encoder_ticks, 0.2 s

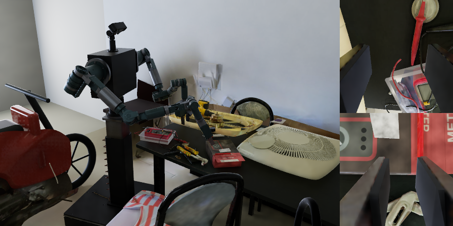R joints -38 87 52 -59 30 75 4, 668 -103 138, 41 21 -89, 46 -89 0, 18. L joints -121 -109 141 -84 -9 126 -35, 442 117 156, -1 17 -99, -37 -92 -16, 40. Camera 979 -1680 897, -32 88 -34, 94 34 0
1615,3041,2641,1373,2384,2896,2089,18,670,804,3652,1094,1944,3480,1649,40

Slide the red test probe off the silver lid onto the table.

1615,3041,2641,1373,2384,2896,2089,18,648,781,3710,1189,1923,3421,1629,38
